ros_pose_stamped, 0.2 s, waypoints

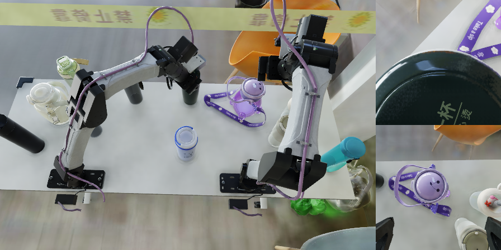R 285 -358 324, 49 0 -87, -2 -100 -1, 90. L 374 -92 144, 32 -34 -88, -73 -68 0, 78. Camera -177 -99 926, 42 1 -91, 3 -100 0
right_pose: {position: {x: 0.2848, y: -0.3584, z: 0.3236}, orientation: {x: -0.967, y: 0.009, z: -0.256, w: 0.001}}
right_gripper: {position: 0.0896}
left_pose: {position: {x: 0.3735, y: -0.0920, z: 0.1441}, orientation: {x: 0.890, y: -0.387, z: 0.221, w: 0.098}}
left_gripper: {position: 0.0777}

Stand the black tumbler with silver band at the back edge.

right_pose: {position: {x: 0.2848, y: -0.3583, z: 0.3237}, orientation: {x: -0.967, y: 0.009, z: -0.256, w: 0.001}}
left_pose: {position: {x: 0.3684, y: -0.0960, z: 0.1541}, orientation: {x: 0.885, y: -0.393, z: 0.229, w: 0.102}}
left_gripper: {position: 0.0360}
